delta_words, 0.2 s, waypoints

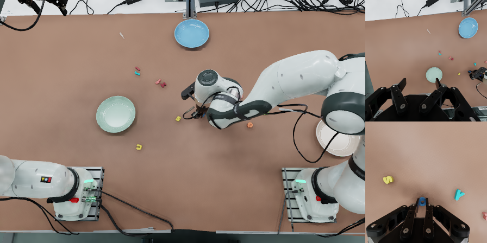R 71 1019 386, 0 100 0, 75 0 66, 23. L -455 568 583, -1 100 -2, 100 1 -10, 89. Camera 1040, -3 95 32, 100 3 0

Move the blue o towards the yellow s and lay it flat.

R right 1 tipaway 0 close 23
